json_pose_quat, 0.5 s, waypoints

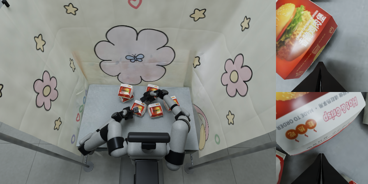R 490 -14 38, -9 44 -89, 80 57 20, 1. L 354 95 43, 24 -50 -84, -97 -21 -15, 0. Camera -169 44 1326, 51 1 -86, 2 -100 0
{"right": {"position": [0.490, -0.014, 0.038], "rotation": [0.138, -0.425, -0.875, -0.184], "gripper": 0.001}, "left": {"position": [0.354, 0.095, 0.043], "rotation": [0.120, 0.734, -0.615, 0.261], "gripper": 0.000}}

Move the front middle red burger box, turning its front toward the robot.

{"right": {"position": [0.479, -0.005, 0.036], "rotation": [0.139, -0.422, -0.876, -0.187]}, "left": {"position": [0.366, 0.087, 0.034], "rotation": [0.121, 0.734, -0.615, 0.260], "gripper": 0.001}}
